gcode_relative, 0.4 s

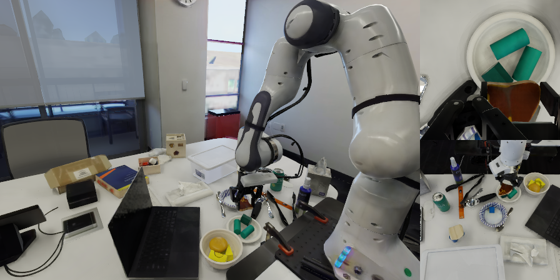R 384 -2 104, -13 4 -99, 38 92 -1, 64. Camera -69 565 673, 73 -58 -36, -61 -79 3

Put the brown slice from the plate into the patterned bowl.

G91 G1 X41.7 Y-17.2 Z-3.8 A-0.2 B0.1 C-16.9 S23.9
